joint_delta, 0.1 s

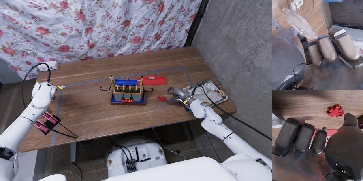R joints -81 -50 0 -116 -17 -16 8, 502 -279 54, 26 46 -85, -87 49 0, 57, tips -51 -123 239, -52 -191 244, -20 -140 138, -1 -142 133, 16 -150 128. L joints 19 66 48 -93 57 17 -53, 589 512 106, -30 54 -79, 87 49 1, 0, tips -75 157 207, -76 168 212, -43 153 124, -25 150 119, -9 162 112. Camera 41 38 878, 56 -10 -83, -18 -98 0

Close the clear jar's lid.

R500500500500500500500502t500500500i500501500m500500500r500500500 L502501500501496503501500t500500500i500500500
